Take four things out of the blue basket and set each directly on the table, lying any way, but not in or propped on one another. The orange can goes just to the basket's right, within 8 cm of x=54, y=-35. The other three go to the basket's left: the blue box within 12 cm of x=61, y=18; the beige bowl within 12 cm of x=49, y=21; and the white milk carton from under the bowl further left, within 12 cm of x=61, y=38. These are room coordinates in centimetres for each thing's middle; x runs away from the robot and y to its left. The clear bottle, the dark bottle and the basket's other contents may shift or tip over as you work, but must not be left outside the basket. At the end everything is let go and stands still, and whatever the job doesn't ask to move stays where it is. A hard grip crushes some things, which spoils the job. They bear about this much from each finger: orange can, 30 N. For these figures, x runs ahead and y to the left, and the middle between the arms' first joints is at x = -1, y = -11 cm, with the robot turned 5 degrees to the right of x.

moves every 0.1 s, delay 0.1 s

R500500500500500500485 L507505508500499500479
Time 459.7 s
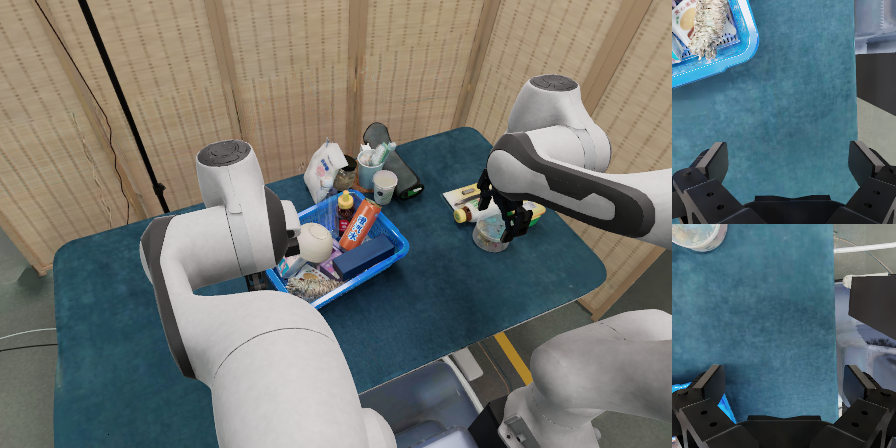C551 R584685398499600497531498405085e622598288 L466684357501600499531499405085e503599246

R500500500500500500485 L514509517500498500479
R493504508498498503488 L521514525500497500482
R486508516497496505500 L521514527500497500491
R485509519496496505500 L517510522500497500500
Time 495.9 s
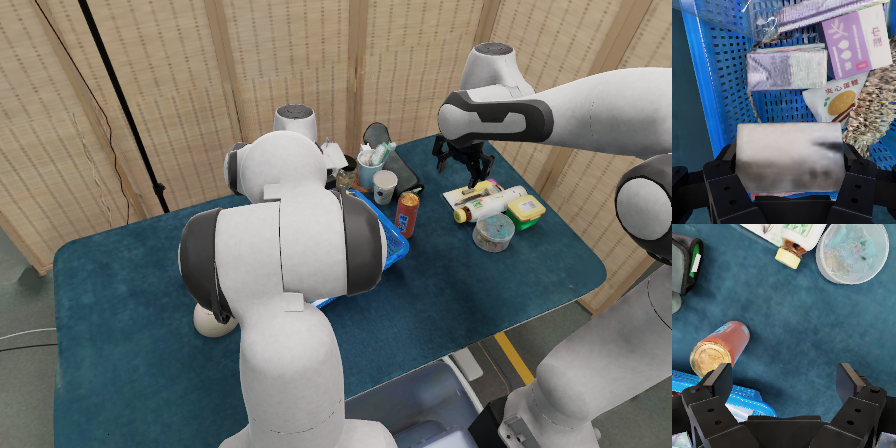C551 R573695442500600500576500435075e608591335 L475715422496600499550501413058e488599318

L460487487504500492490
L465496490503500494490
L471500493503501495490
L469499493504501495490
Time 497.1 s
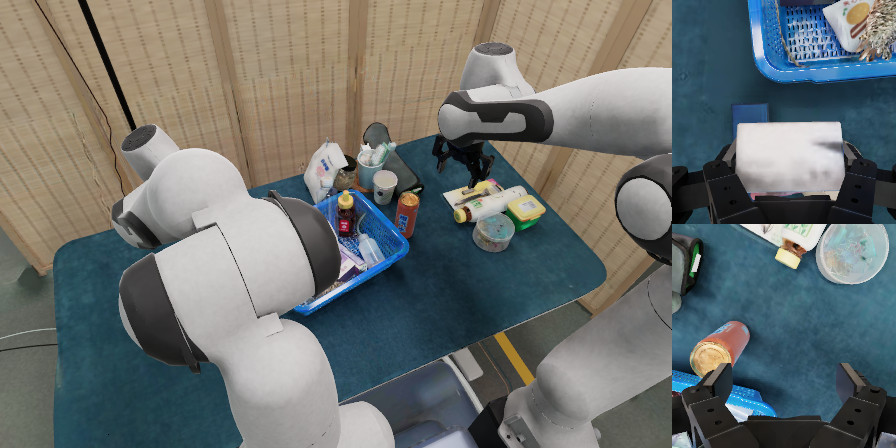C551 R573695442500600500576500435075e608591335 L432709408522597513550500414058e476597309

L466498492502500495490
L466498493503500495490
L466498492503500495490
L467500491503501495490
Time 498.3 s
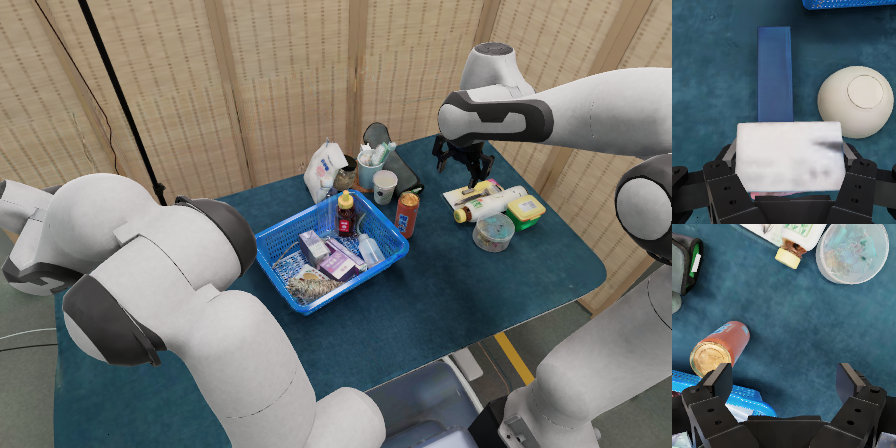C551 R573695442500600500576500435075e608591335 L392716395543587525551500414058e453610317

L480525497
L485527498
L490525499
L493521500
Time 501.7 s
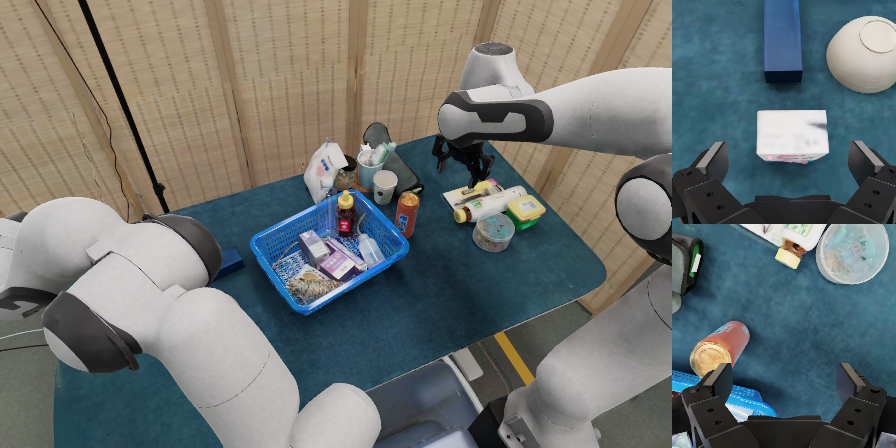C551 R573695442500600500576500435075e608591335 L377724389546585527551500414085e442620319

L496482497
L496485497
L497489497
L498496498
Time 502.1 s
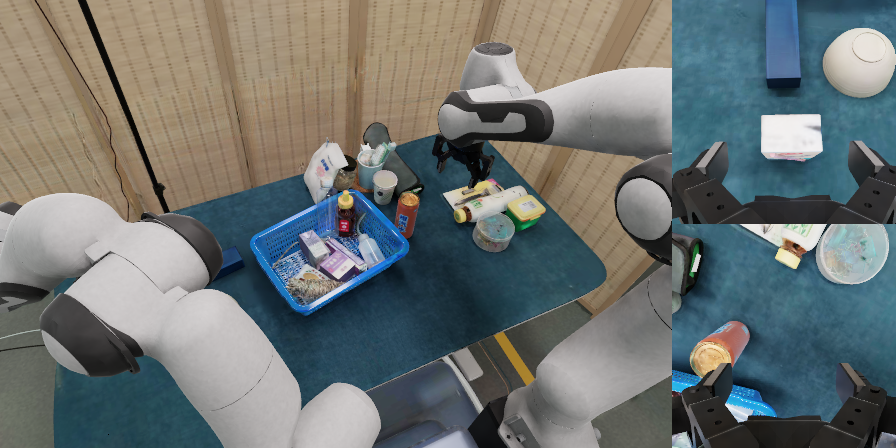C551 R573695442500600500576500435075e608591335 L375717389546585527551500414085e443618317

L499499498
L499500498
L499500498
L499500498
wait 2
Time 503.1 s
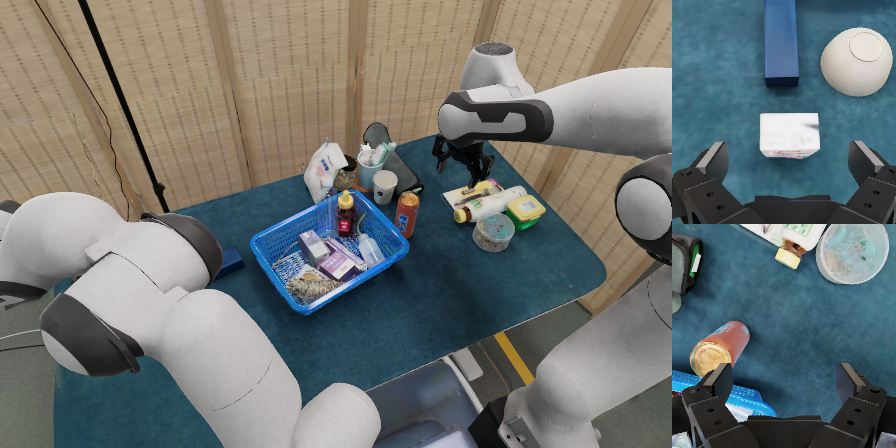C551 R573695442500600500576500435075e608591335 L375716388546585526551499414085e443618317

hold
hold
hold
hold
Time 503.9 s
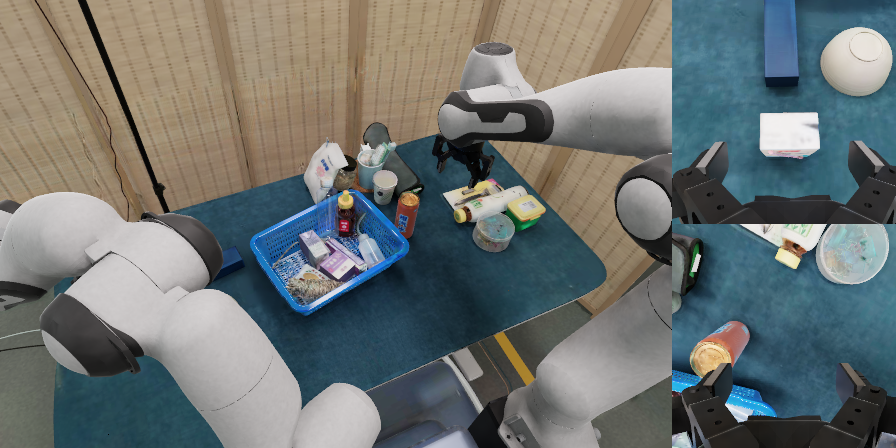C551 R573695442500600500576500435075e608591335 L375716388546585526551499414085e443618317

done
